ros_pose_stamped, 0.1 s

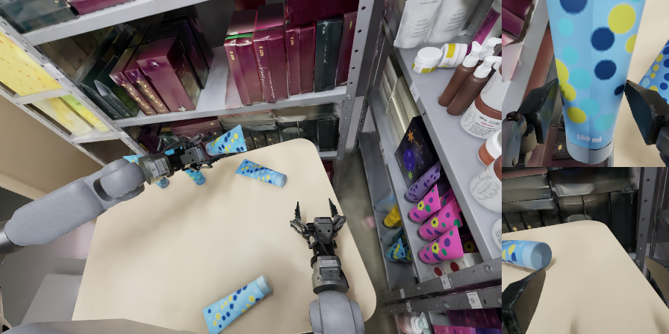R 424 -209 88, 95 14 -26, 15 -99 1, 88. L 561 85 189, 70 -53 -48, -67 -27 -69, 57. Camera 148 -206 728, 51 27 -82, 14 -96 -23
right_pose: {position: {x: 0.4236, y: -0.2088, z: 0.0884}, orientation: {x: -0.792, y: -0.065, z: -0.605, w: 0.042}}
right_gripper: {position: 0.0882}
left_pose: {position: {x: 0.5614, y: 0.0854, z: 0.1891}, orientation: {x: -0.614, y: 0.600, z: -0.508, w: 0.062}}
left_gripper: {position: 0.0572}

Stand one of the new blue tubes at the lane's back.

left_pose: {position: {x: 0.5792, y: 0.0916, z: 0.2066}, orientation: {x: -0.642, y: 0.533, z: -0.549, w: 0.058}}
left_gripper: {position: 0.0161}
